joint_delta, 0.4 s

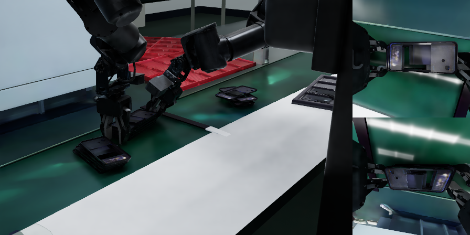R joints -29 -2 80 -72 43 54 35, 423 72 16, 51 14 -85, 82 22 53, 13. L joints -47 46 -87 -94 15 59 -36, 373 267 7, 0 1 -100, -97 -26 0, 42. Camera -535 991 502, 64 -68 -35, -73 -68 0

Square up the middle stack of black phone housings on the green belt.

R499504504500500504499498 L496478504507502514501499
